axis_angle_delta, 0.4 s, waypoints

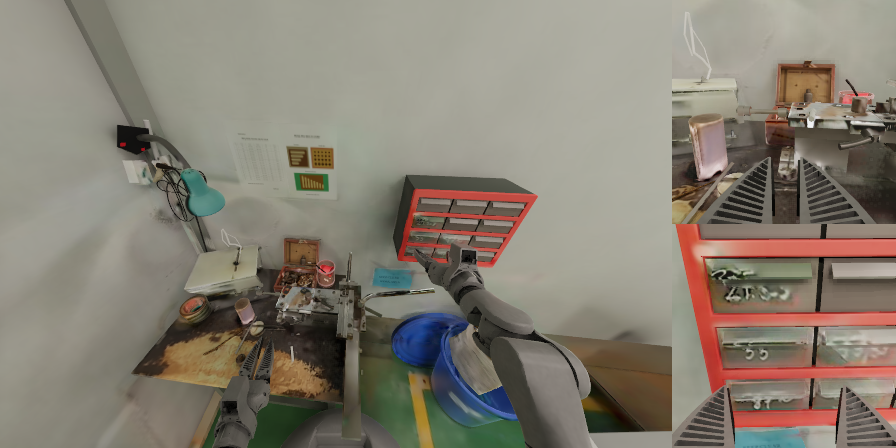R 550 -309 319, 94 -13 -31, -13 -99 0, 99. L 361 251 101, 98 2 -20, 2 -100 1, 23. Base. Camera 58 27 757, 84 0 -54, 0 -100 1

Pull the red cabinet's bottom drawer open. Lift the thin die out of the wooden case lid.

right position: 0.0 0.0 0.0
left position: 12.9 -2.3 5.6; rotation: -0.01 1.00 -0.03 11.8; gripper: 2.4
base: 0.0 0.0 0.0
